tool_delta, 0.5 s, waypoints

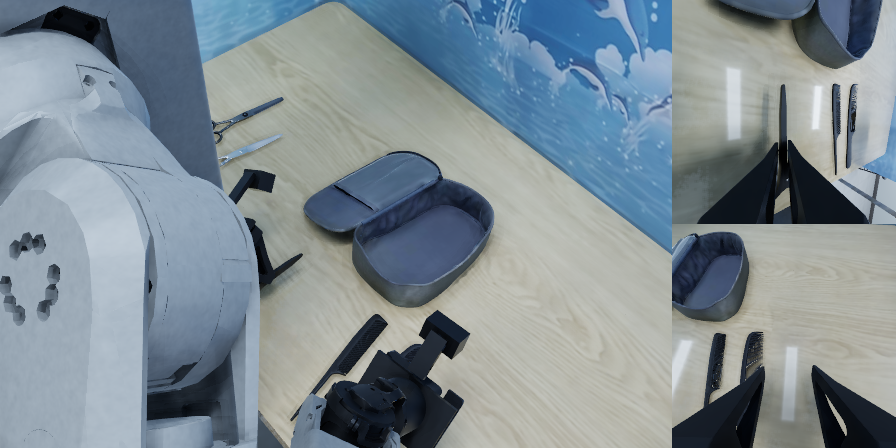R 107 864 427, 46 71 54, 75 2 -66, 49. L -95 907 614, 60 79 -14, 60 -56 -56, 9. Camera 948, 0 79 61, 100 0 0

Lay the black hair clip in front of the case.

R500500500500500500501 L492513522498500501494
